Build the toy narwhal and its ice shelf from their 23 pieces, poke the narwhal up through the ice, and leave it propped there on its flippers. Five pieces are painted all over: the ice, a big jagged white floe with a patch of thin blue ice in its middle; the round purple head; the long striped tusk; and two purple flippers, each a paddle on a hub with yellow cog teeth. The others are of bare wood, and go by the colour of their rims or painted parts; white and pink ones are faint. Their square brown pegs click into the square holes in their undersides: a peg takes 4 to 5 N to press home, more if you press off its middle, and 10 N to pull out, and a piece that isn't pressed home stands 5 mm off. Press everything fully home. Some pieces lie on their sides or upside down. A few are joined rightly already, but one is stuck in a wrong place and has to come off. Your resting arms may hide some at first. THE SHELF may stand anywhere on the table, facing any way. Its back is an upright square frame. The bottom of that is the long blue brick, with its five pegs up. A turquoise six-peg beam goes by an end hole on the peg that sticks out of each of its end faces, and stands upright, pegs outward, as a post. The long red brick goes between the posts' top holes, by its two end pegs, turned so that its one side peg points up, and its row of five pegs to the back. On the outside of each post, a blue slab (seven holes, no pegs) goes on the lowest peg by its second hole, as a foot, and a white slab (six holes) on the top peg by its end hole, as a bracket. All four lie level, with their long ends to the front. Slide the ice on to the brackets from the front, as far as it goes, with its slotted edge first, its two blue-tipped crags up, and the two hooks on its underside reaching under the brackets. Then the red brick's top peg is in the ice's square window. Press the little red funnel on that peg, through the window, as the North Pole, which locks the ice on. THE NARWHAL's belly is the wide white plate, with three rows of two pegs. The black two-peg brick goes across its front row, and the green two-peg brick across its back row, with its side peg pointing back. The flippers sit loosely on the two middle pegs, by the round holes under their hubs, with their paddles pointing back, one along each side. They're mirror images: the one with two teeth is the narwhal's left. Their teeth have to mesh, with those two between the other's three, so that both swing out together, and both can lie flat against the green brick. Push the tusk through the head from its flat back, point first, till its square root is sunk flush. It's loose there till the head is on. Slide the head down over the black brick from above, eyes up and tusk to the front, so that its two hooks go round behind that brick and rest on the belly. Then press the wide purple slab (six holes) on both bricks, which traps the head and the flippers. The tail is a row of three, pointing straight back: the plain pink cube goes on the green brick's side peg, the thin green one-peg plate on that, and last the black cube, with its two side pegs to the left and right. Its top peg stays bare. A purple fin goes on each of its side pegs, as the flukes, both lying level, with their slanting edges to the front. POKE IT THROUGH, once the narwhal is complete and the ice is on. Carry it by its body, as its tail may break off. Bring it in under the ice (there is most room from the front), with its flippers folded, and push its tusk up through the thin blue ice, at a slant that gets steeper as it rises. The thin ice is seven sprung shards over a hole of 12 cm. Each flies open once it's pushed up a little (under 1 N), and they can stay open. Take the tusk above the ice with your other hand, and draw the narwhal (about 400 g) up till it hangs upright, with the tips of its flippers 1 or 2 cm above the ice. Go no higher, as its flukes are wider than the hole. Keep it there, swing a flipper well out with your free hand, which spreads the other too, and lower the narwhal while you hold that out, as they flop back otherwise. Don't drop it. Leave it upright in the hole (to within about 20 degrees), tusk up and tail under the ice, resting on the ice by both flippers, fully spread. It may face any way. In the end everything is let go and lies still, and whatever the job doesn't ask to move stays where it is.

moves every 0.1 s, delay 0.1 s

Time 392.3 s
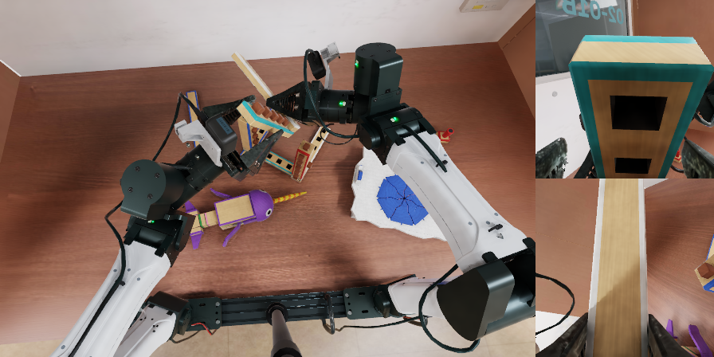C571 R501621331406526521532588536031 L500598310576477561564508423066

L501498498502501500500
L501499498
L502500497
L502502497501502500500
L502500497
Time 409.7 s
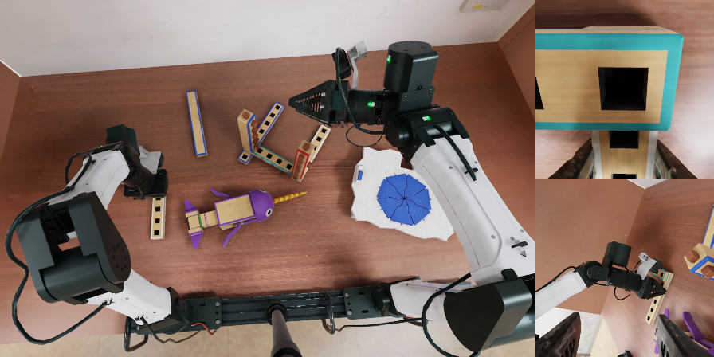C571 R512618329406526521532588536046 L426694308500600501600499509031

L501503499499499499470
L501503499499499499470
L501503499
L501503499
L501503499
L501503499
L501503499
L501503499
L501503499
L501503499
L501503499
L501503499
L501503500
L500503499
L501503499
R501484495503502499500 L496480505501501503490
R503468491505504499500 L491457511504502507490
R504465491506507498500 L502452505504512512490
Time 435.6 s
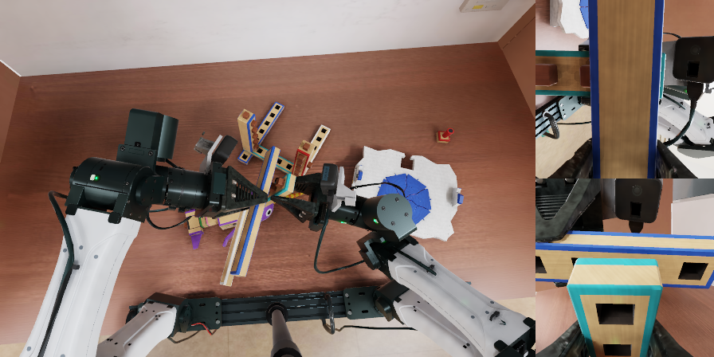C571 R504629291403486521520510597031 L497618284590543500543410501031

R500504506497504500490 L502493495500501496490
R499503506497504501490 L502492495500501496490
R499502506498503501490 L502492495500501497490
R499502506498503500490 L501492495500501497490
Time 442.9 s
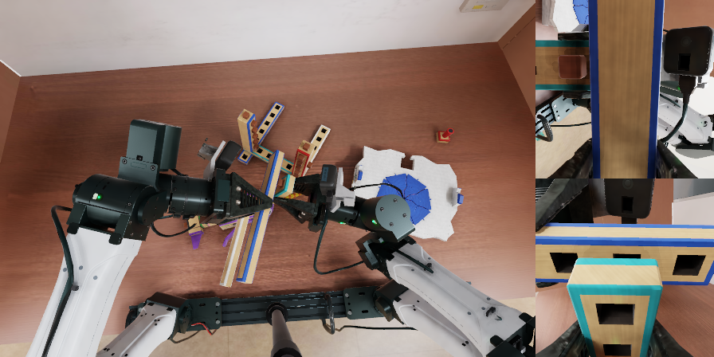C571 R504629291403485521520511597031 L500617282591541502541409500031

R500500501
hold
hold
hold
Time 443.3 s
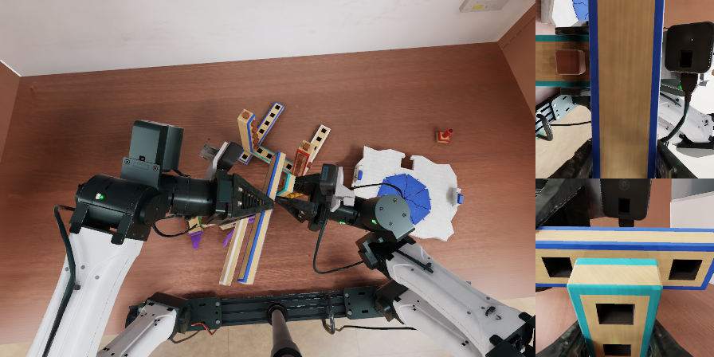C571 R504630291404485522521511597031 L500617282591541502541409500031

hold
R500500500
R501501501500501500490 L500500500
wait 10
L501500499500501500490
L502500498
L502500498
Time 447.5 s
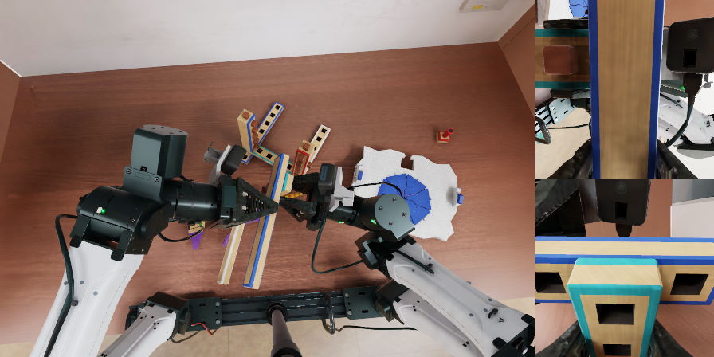C571 R503628291404485521520509598031 L502616280591541503541409499031

R498490503502501502490 L503506495496502499490
R499493503501501501490 L502506496496502499490
R500497503 L502506497496501500490
R500499502499501501490 L502506499497501499490
R501502502 L502506500497501500490
R501505502498501500490 L501506501
R501507501 L501506502
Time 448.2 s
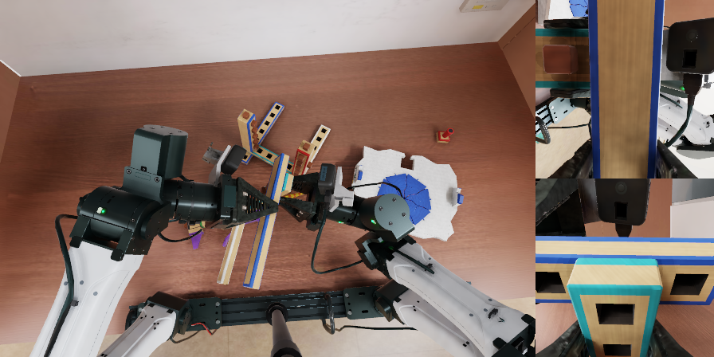C571 R503628291404485522521509597031 L502617280591541503541409500031

R501506501 L501505501
R500504501 L501503501
R500503500 L500503501
R500503500 L500503501
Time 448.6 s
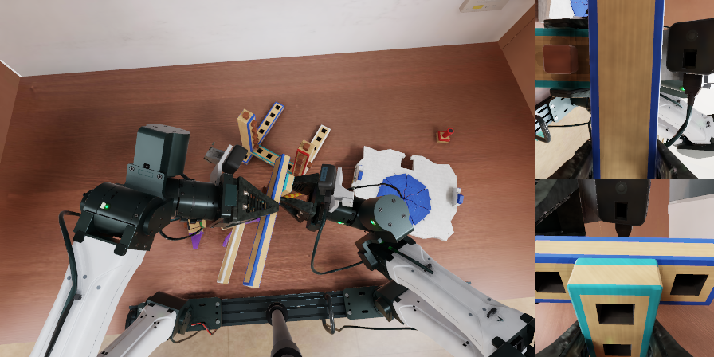C571 R503629291404485523522510597031 L502618281591541502541409500031

R500503500 L500502501
R499503500 L500502500
R499503499 L500502500
R499503500 L500502500
R500503500 L500502500
R500503500 L500502500
R500503500 L500502500
R499503499 L500502500
R499503499 L500502500
R500503500 L500502500500500500516
R500503500 L500502500500500500516
R500503500 L500502500500500500514
R499502498 L500502502
R499502497 L499503503
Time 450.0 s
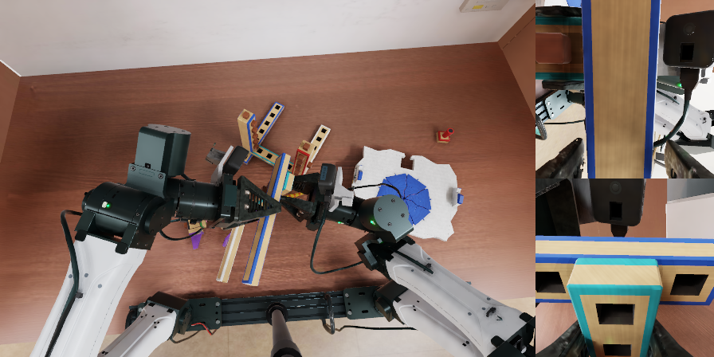C571 R503629292404485524523510597031 L502617280592540500540408501046

R499502497 L499503503
R499502497 L476488505502496502500
R499502497 L453473507504495501500
R507485494496497500490 L464475512511498499500
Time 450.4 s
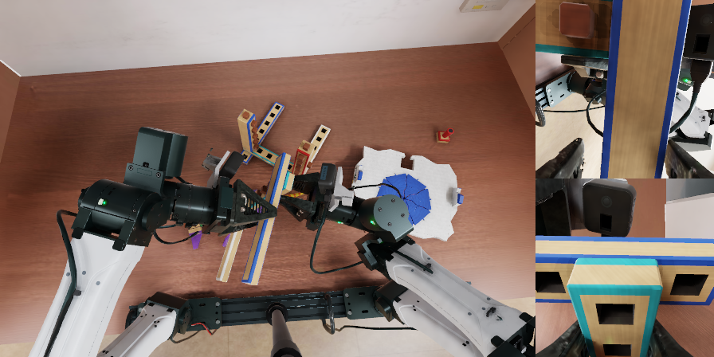C571 R503629292404485525523510597031 L495616277591542498542411519046

R516468491493496500490 L488489512521505498500
R526455487486496501490 L500501505516506500500
R530446485482496503490 L499501502510503501500
R534455486472496502490 L499501502507501501500
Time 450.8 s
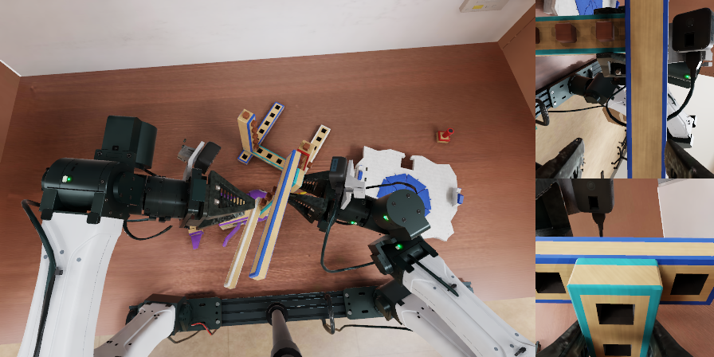C571 R511624291404496529527528592031 L492613280592540501539408505046

R536461490466496501490 L499501502505501501500
R535468504463496501490 L499502502504500502500
R531474514463496501490 L498502502504500502500
R524480523464496503490 L498502502503500502500
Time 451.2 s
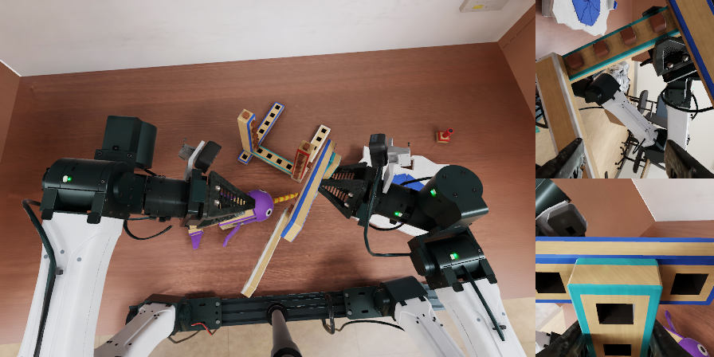C571 R525618296407515535536566567031 L492613280592539501539408503046

R520485530466497504490 L498502501503500502500
R515488536467501504490 L498502501503500502500
R512491542468505504490 L498502502502500502500
R501495542468506503490 L491503503506491504500
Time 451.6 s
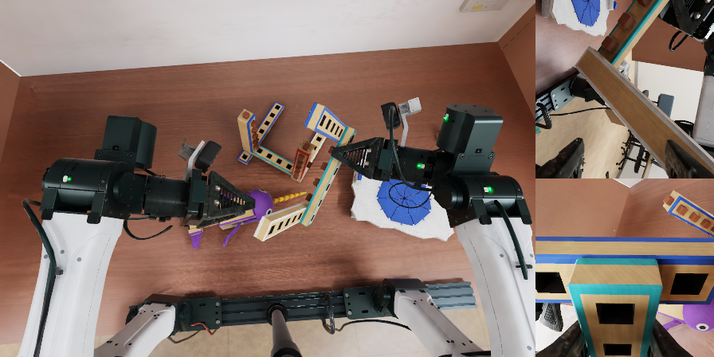C571 R531620309410533529540589524031 L492613280592539501539408502046

R494501540465507503490 L483505505510482507500
R489506539462509504490 L486508513512474507500
R486508539461510504490 L492512522512469506500
R483510538459512504490 L494520535508462504500
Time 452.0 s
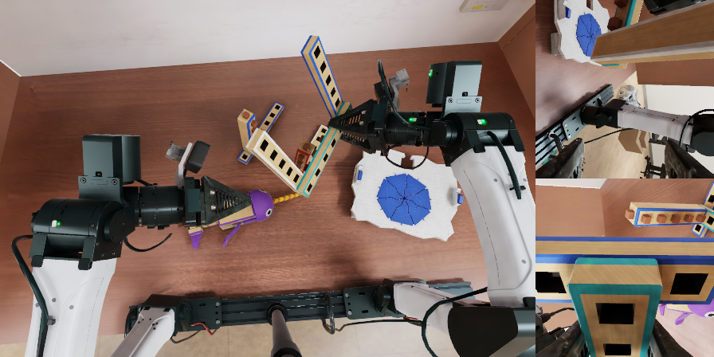C571 R530626324414546523543588482031 L490613283589536526541411483046

R481511537459514504490 L493527544504455501500
R477513534459516505490 L490527553504449500500
R474513532458517505490 L485526559507445499500
R470515529456518505490 L482530566509442500505
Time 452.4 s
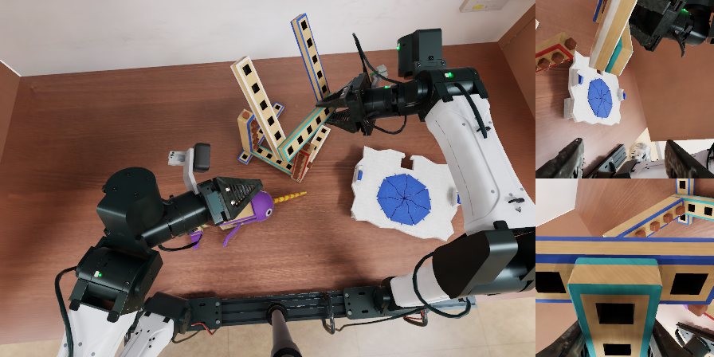C571 R525633337419557515538570440031 L495619293577527558545413482046

R467516527456518504490 L479535569511440502505
R467515522459518504490 L476531567515440505500
R467512518463517504490 L472531564517439508500
R471507513469515504490 L471513556518442505500
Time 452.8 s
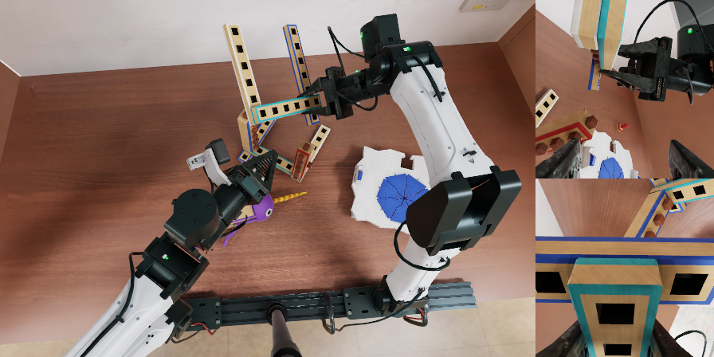C571 R516642345423563505525537410031 L501628311545513589550415487050

R473504509473513504490 L472498549519445503500
R479500505480509505490 L473497538515452502500
R482498503485506505490 L477499530511459503500
R487501500490503505490 L479497520508467502500
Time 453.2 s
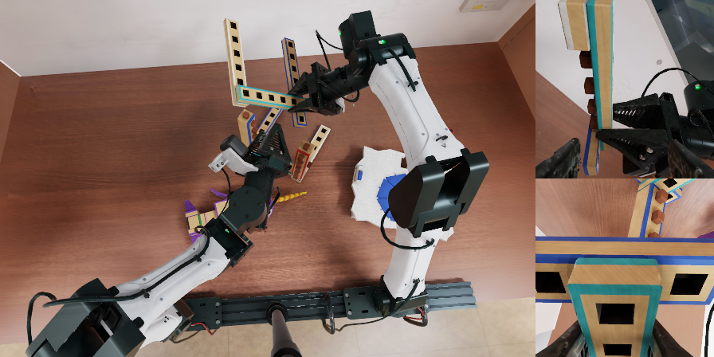C571 R511646348424565500513515402031 L500631324506494600555417492050

R490506498492501505490 L482496513505474502500
R491504497495499505490 L484501505501483503500
R491504497496498505490 L487506500499490504500
R491503497497498505490 L489504498499493503500
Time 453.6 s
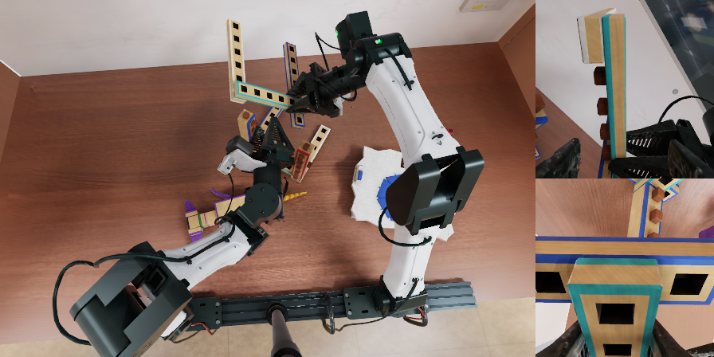C571 R511647348424565500510511401031 L499633327492491599559420498050

R491503497497498505490 L490505498499494502500
R491502496497498505490 L491504498499494501500
R491501496497498505490 L491502499500494501500
R491501496497497505490 L491501499500494500500
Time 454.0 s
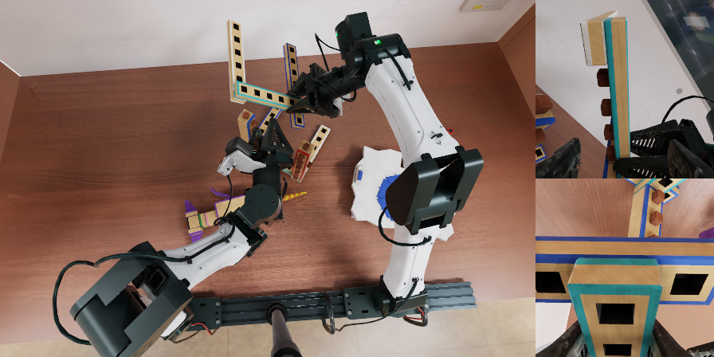C571 R511648348425566500510511401031 L499634327492492599561421498050

R491500496498497506490 L491502499500494500500
R491500496498497506490 L491502499500494500500
R491500496498497506490 L491502499500494500500
R491499496498497506490 L491501499499494500500
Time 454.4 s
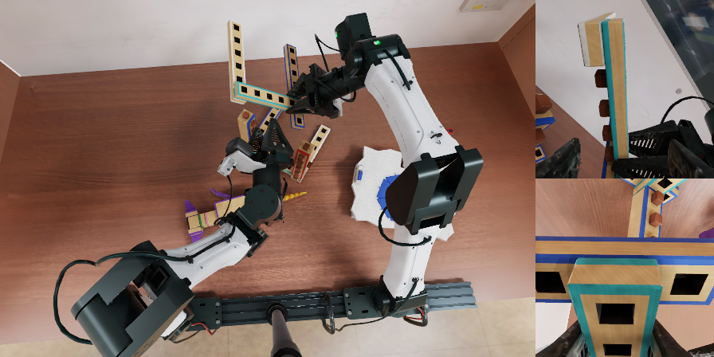C571 R511648348425566500510511401031 L499634327492491599561421498050

R491499496498497506490 L491501499499494500500
R491499496498497506490 L491500499500494500500
R491499496498497506490 L490499499500494499500
R491499496498497506490 L490499499500494499500
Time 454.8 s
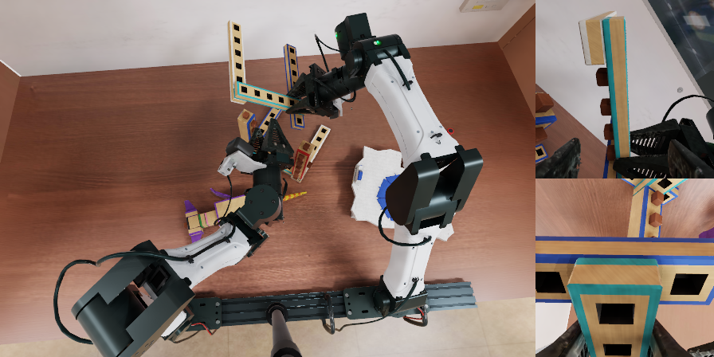C571 R511648348424565500510511401031 L499635327492492599561421498050

R491499496498497505490 L490499499500494499500
R493499496498498504490 L491500499500494499500
R495499498499499503490 L490499499500494499500
R497498499 L490499499500494499500
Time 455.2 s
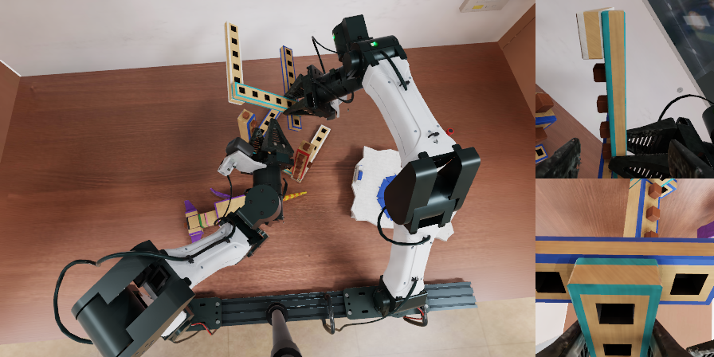C571 R509648348423563497511510401031 L499635327492492599561421498050

R498498499 L491500499500494499500
R498497499 L490500499500494499500
R498497499 L490500499500494499500
R498497499 L490499499500494499500
R498497499 L490499499500494499500
R498497499 L490499499500494499500
R498497499 L490499499500494499500
R498497499 L490499499500494499500
R499498499 L491499499500495500500
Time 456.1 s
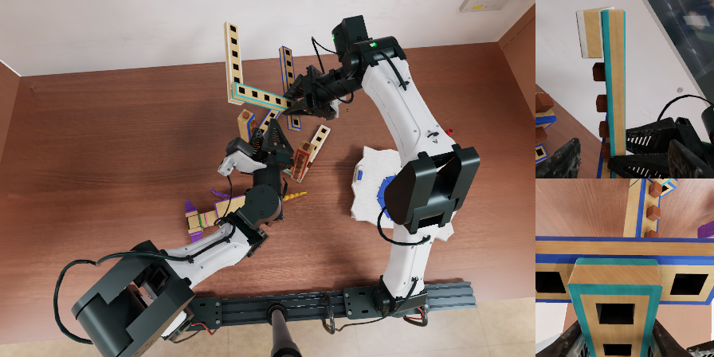C571 R509648347422563497511510401031 L498635327491492599561421499050

R499498499 L493499500500496500500
L496499500
L497498500
L497498500
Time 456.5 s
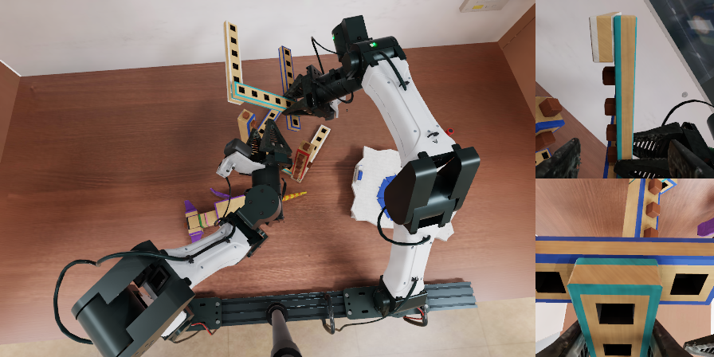C571 R508648347422562497511509401031 L497635327489492599561421501050

L498498500
L498498500
L498498500
L498498500
L498498500
L498498500
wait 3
L497493514501499497500
L494487527502498495500
L493482536503498494500
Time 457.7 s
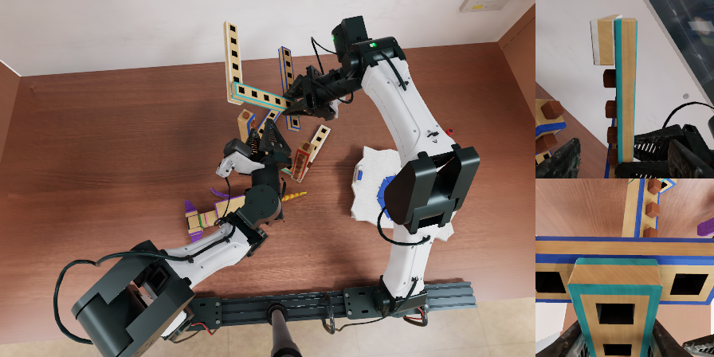C571 R508648347422562497511509401031 L496634329486492599561421503050

L498485530503500494500
R500499500 L502490527502503496500
R500500500 L504494525502503497500
L503494526502503497500
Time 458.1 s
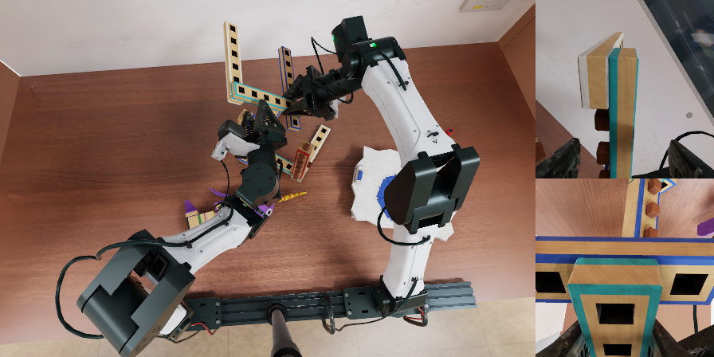C571 R508648347422562497511509401031 L493631337483491598559419503050

R500501500 L504495522501503498500
L506498514501504499500
L508500507500504500500
L508503503500504500500
